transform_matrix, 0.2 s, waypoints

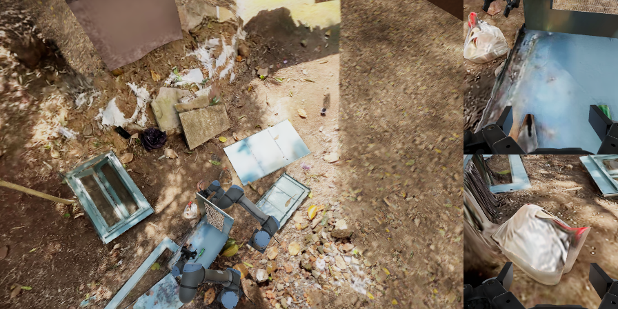R 727 -261 80, 28 83 -47, 95 -32 0, 87. L 501 114 196, 10 -70 -70, -99 -12 -3, 87. Camera 129 15 2518, 22 -35 -91, -85 -53 0
right matrix: 0.150 0.948 0.281 0.727 0.448 -0.319 0.835 -0.261 0.881 0.001 -0.473 0.080; gripper: 0.087
left matrix: 0.062 -0.993 0.103 0.501 -0.702 -0.117 -0.703 0.114 0.710 -0.029 -0.704 0.196; gripper: 0.087

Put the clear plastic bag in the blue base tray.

right matrix: 0.150 0.948 0.281 0.727 0.448 -0.319 0.835 -0.261 0.881 0.000 -0.473 0.080; gripper: 0.088
left matrix: 0.068 -0.991 0.112 0.511 -0.692 -0.127 -0.711 0.104 0.719 -0.029 -0.694 0.199; gripper: 0.088
